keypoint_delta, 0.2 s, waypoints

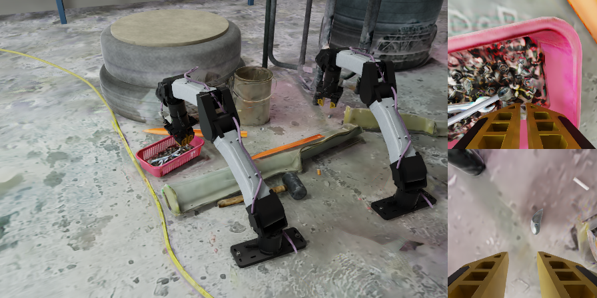R 426 719 1379, 8 96 28, 88 6 -47, 28. L -137 734 1118, 10 98 17, 79 -18 59, 5. Camera 788, 0 56 83, 100 0 0

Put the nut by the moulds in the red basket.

R513534510521496514522494498 L500504499498501494506499500
